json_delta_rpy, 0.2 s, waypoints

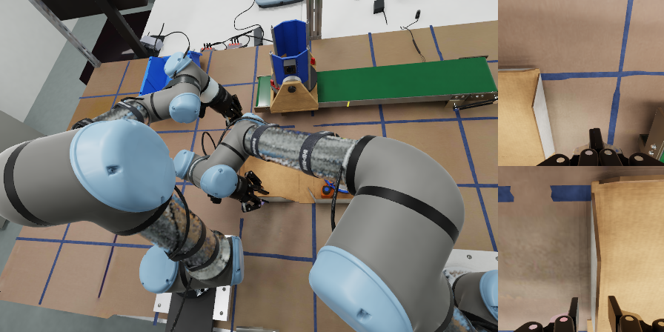R 248 153 49, 2 -55 -84, 100 3 0, 30. L 512 237 117, 1 -37 -93, 100 3 0, 0. Camera -2 2 859, 40 24 -89, 9 -97 -22

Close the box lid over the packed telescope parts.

{"right": {"position": {"x": 0.8, "y": -3.0, "z": -3.0}, "rotation": {"roll": 0.1, "pitch": 0.0, "yaw": -0.1}}, "left": {"position": {"x": 0.1, "y": 0.1, "z": 0.1}}}
